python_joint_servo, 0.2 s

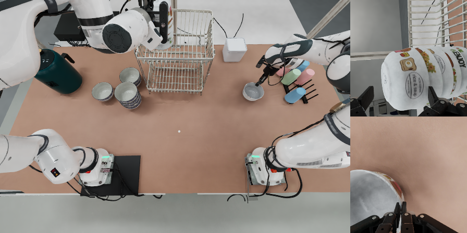R joints -7 23 -2 -120 10 132 -67, 527 -586 64, -15 13 -98, 76 -62 -20, 7. L joints -46 -6 5 -113 75 151 5, 577 111 546, 91 -16 -39, -38 8 -92, 89. Camera -55 18 936, 36 1 -93, -1 -100 -2
right.servo_j([-0.122, 0.399, -0.039, -2.096, 0.174, 2.306, -1.164])
right.gripper.move(0.007)
left.servo_j([-0.810, -0.104, 0.089, -1.975, 1.304, 2.641, 0.091])
left.gripper.move(0.089)

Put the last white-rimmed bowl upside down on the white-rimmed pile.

right.servo_j([-0.120, 0.302, -0.040, -2.098, 0.176, 2.202, -1.147])
right.gripper.move(0.000)
left.servo_j([-0.821, -0.159, 0.073, -2.008, 1.273, 2.608, 0.121])
left.gripper.move(0.090)
